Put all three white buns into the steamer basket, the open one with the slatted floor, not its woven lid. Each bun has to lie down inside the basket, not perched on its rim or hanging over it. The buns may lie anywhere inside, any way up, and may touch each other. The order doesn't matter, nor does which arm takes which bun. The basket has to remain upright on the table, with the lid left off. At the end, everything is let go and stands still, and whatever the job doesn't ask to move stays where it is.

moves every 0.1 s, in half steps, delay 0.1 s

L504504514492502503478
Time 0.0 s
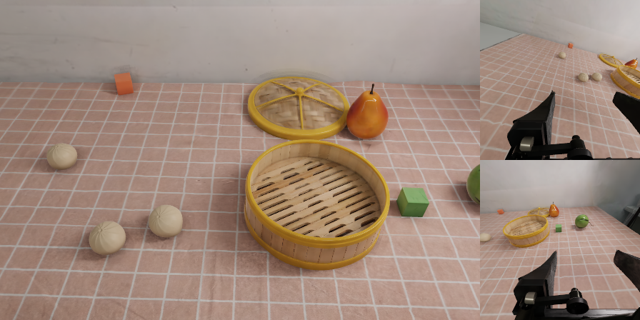C542 R584596293506536593600503493100 L432596294499539592597479510100

L507508527486506504478
L514510551477510507489
L521506568473514507500
L526500581471518510500
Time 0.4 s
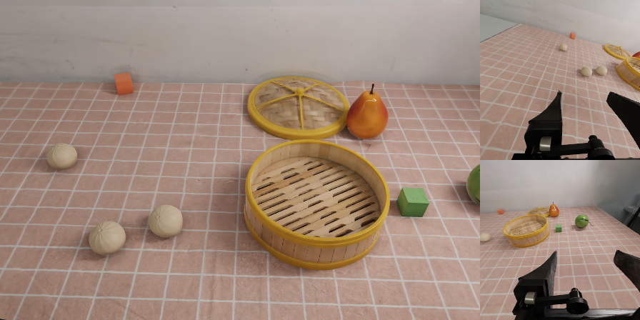C542 R584596293506536593600503493100 L433600299501553585598483510078

L531500585471520512500
L533504585471520512500
L534508582469520510500
L538512580467520510500
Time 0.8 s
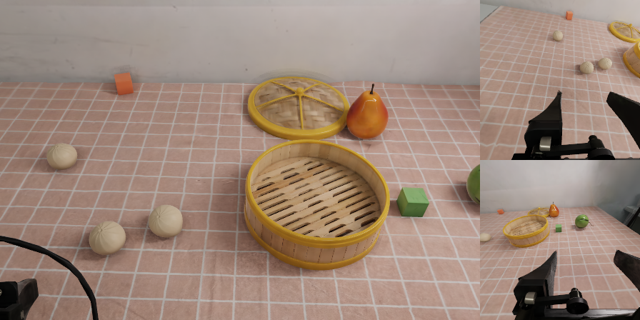C542 R584596293506536593600503493100 L437601312505569573600491502078

L540514576465522510500
L543518571463522511500
L542520565465522510500
L534514544475516507500
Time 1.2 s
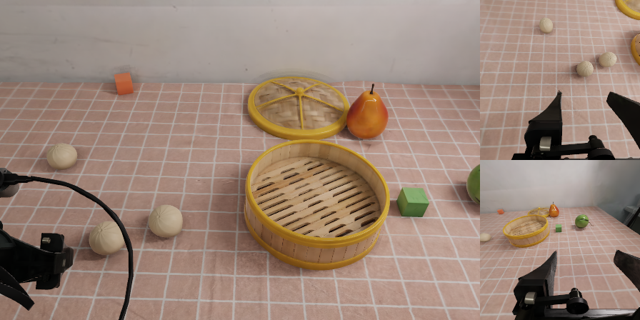C542 R584596293506536593600503493100 L443605324507582556600497492078

L529512537479514507500
L528512533481512506500
L528510533481512506500
L524508529485510506500
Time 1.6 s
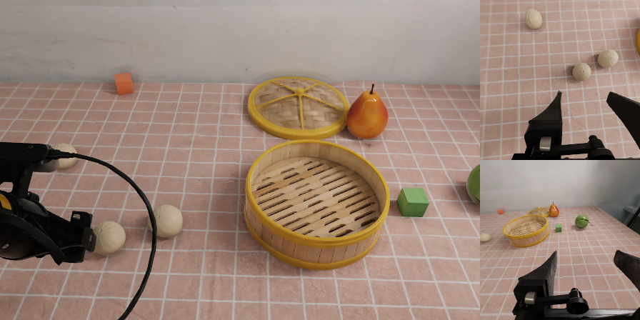C542 R584596293506536593600503493100 L446606330508588547599498487078

L517506520488508503500
L516506516490508503500
L516506514490508503500
L518504516490508503500
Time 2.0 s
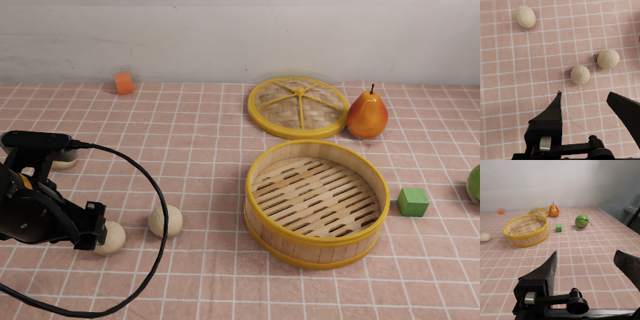C542 R584596293506536593600503493100 L448608333507591540599499484078

L518504516490508503500
L516504516492508503500
L514504512492508503500
L511502509496506502500
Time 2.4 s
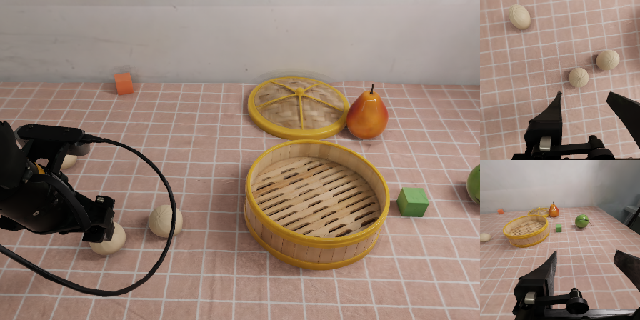C542 R584596293506536593600503493100 L450608336507593536598500481078

L511500505
L508500503
L508500503
L506500503
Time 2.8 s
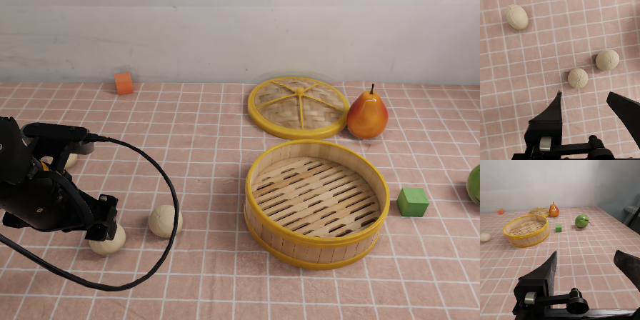C542 R584596293506536593600503493100 L450608336507593536598500480078

L506500503
L506500501
hold
hold
hold
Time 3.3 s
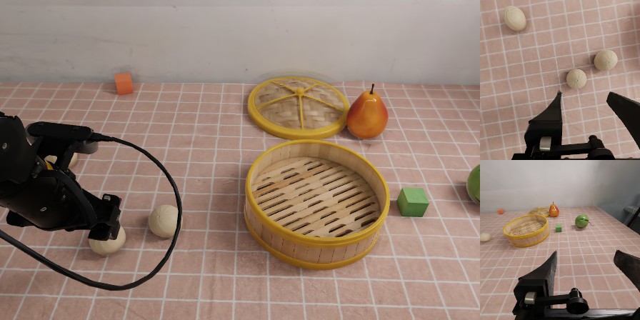C542 R584596293506536593600503493100 L451608336508593535598500479078

hold
L502518514
L503536526
L506548533
L506546533
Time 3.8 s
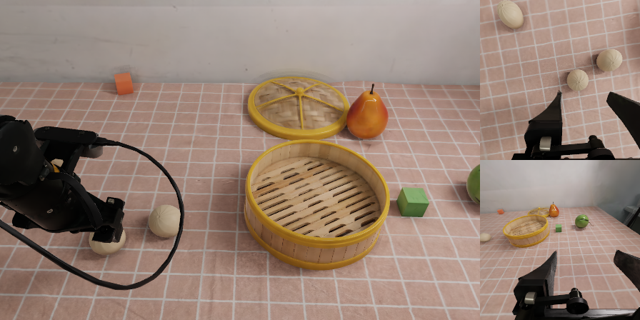C542 R584596293506536593600503493100 L451612337507594534598500479078

L504538532
L503530528
L503520522
L502516518
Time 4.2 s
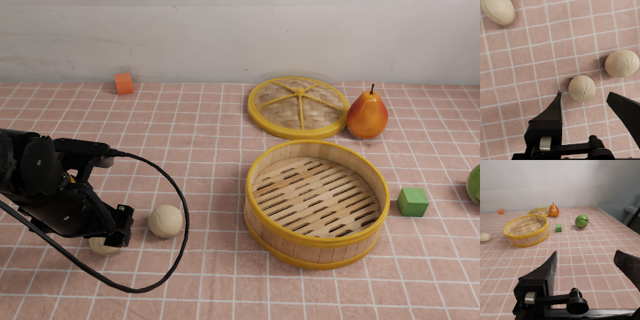C542 R584596293506536593600503493100 L452620341507594533598500479078

L500512516
L502512514
L502512514
L502514514
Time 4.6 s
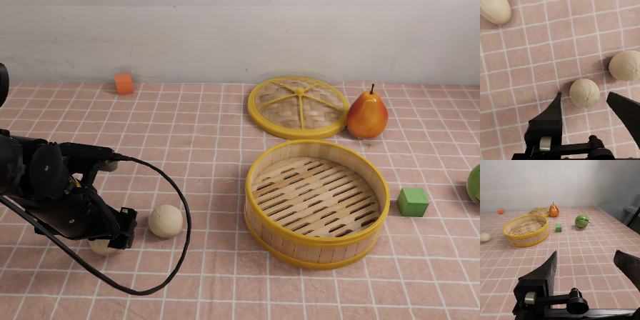C542 R584596293506536593600503493100 L452623343507594534598501479078

L502514514
L501508512
L499502510
L501498508
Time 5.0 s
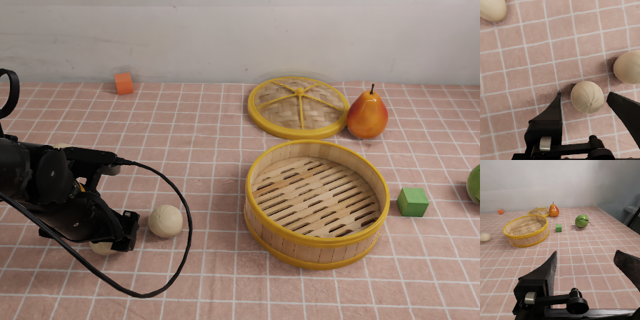C542 R584596293506536593600503493100 L452625343507594533598501479078

L499496508
L499496506
L499496506
L499498506
L498498502
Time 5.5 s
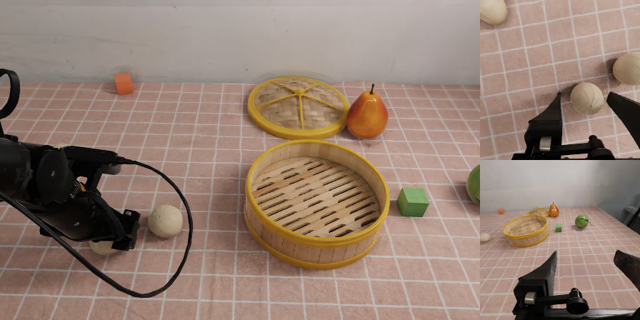C542 R584596293506536593600503493100 L453625344507594535598501478078

hold
hold
hold
L500500500498500500460
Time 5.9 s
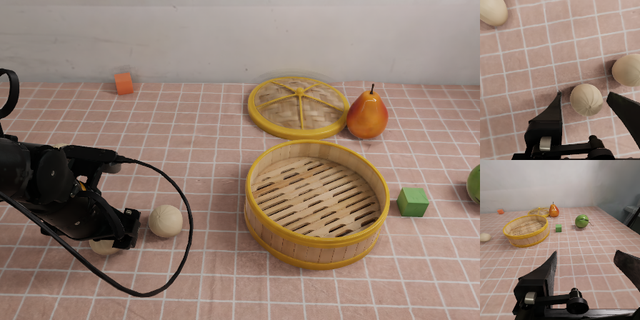C542 R584596293506536593600503493100 L453625344507593535598500479078

L500500500498500500460
L500500500500500500460
L500500498498500500476
L500500498498500500480
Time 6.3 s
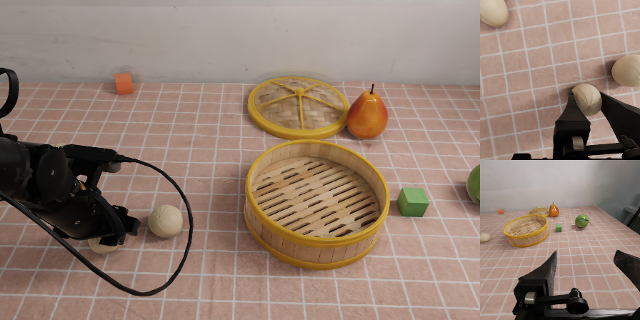C542 R584596293506536593600503493100 L453625345507593535598500479042

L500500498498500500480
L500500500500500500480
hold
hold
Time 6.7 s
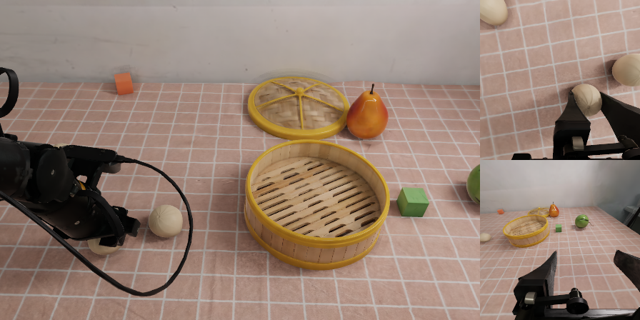C542 R584596293506536593600503493100 L453625344507594535598500479042

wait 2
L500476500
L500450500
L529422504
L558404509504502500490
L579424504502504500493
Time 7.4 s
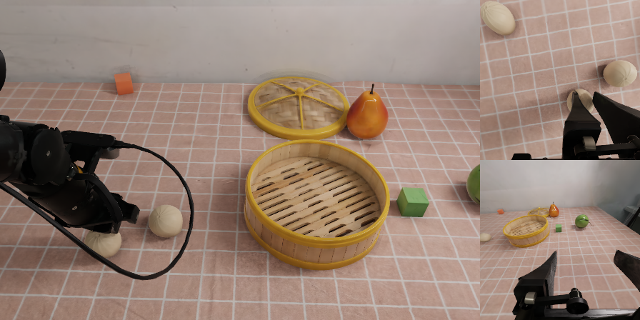C542 R584596293506536593600503493100 L456615346508593535598499479022

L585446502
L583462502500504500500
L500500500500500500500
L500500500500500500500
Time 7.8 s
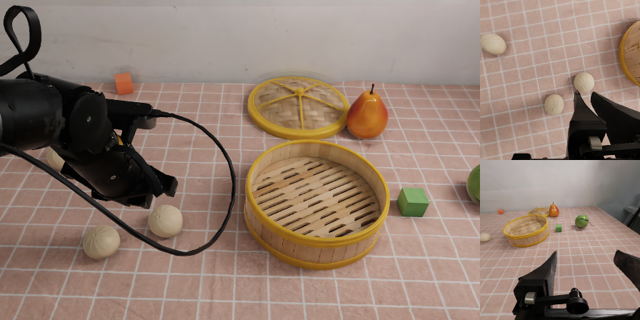C542 R584596293506536593600503493100 L468607347510593537597499477022

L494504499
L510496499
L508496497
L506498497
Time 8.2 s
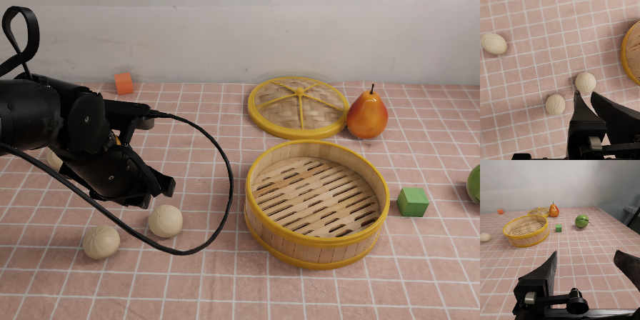C542 R584596293506536593600503493100 L466608347509593536597499477022

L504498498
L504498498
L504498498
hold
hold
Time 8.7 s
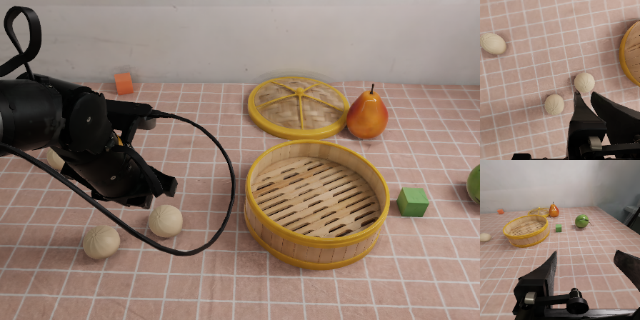C542 R584596293506536593600503493100 L467608347510593536597499477022

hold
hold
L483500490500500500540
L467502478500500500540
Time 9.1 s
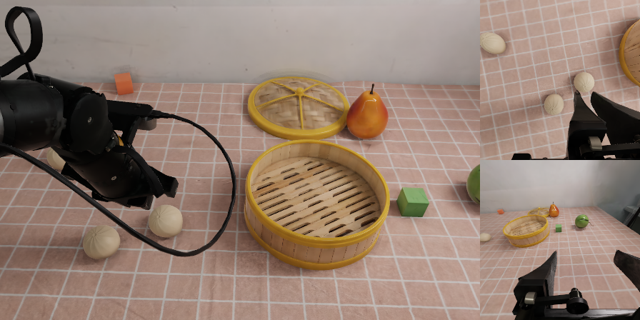C542 R584596293506536593600503493100 L467608347510593536597499477036

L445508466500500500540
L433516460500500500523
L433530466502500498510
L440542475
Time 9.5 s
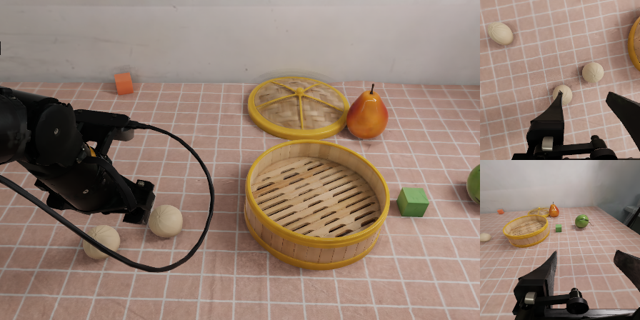C542 R584596293506536593600503493100 L459609341509593535597500477077

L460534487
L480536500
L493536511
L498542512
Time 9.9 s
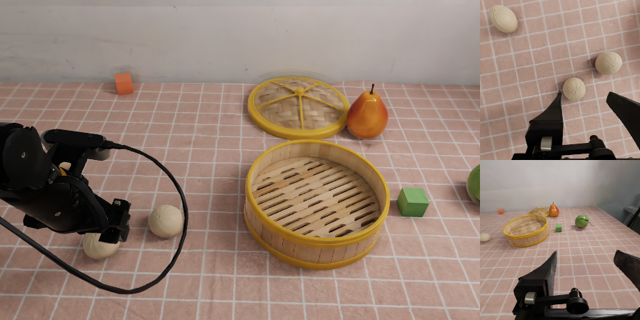C542 R584596293506536593600503493100 L453614340510592537597499476077

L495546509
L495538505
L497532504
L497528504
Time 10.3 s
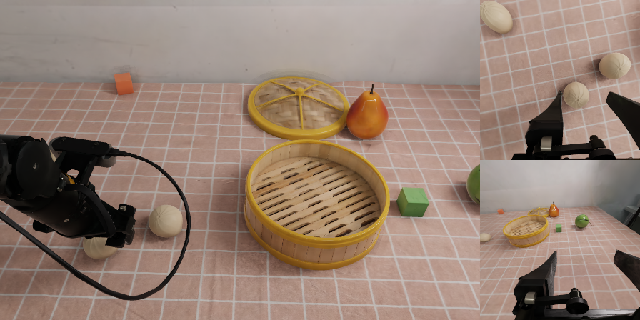C542 R584596293506536593600503493100 L454619342510592537597499476077

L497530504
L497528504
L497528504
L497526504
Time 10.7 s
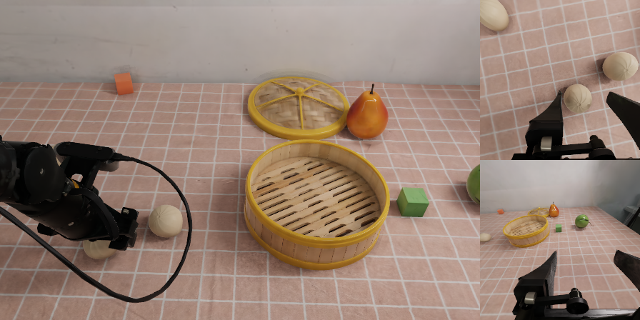C542 R584596293506536593600503493100 L454622343510592537597499476077

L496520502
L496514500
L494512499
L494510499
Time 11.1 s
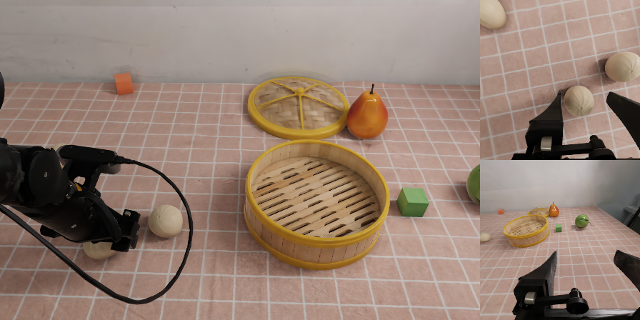C542 R584596293506536593600503493100 L454623343510592537597499476077

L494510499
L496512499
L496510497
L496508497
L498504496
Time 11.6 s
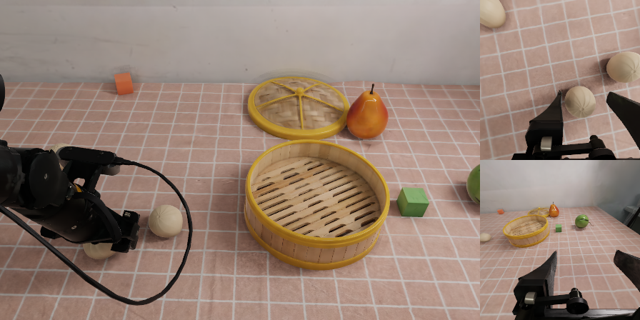C542 R584596293506536593600503493100 L454624343510592537597499476077

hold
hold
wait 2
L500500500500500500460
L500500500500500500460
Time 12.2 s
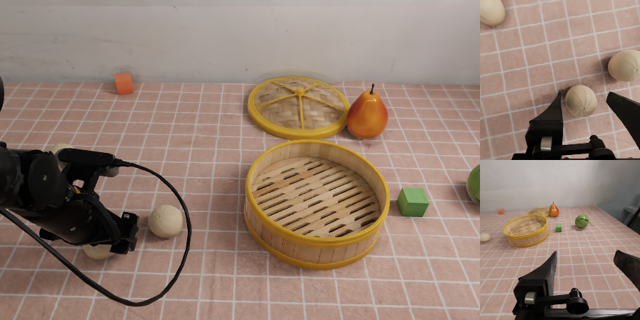C542 R584596293506536593600503493100 L453624343510593537597499477063

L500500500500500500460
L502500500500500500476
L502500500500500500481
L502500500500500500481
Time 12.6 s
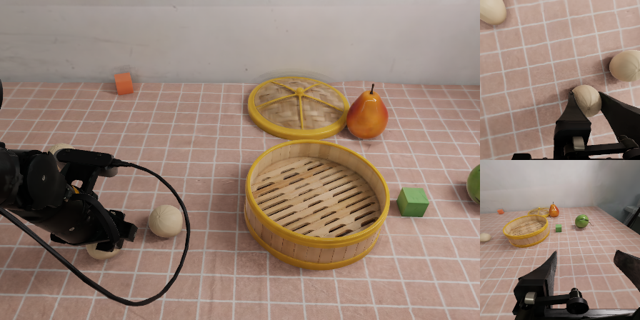C542 R584596293506536593600503493100 L453624343510593537597499477041

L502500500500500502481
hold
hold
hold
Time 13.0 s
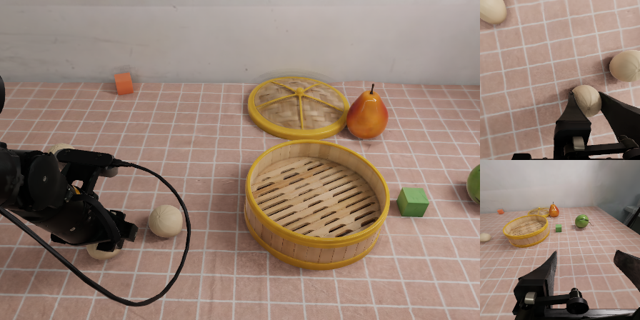C542 R584596293506536593600503493100 L453624343510593537597499477041

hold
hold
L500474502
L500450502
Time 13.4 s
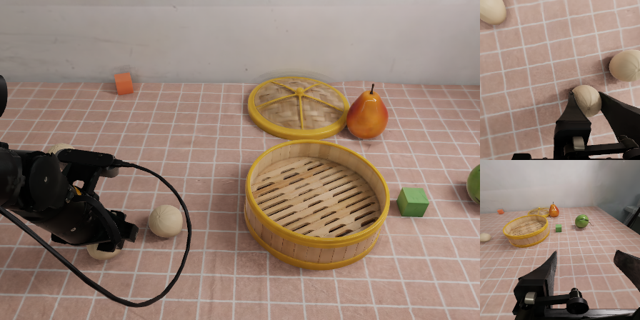C542 R584596293506536593600503493100 L453624343509593536597499477041

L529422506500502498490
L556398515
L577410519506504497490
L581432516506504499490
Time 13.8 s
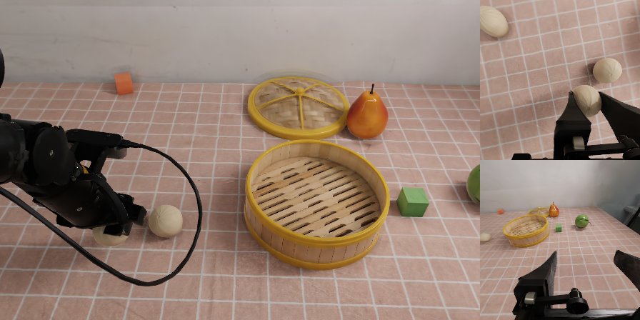C542 R584596293506536593600503493100 L459615343510593535597498476041

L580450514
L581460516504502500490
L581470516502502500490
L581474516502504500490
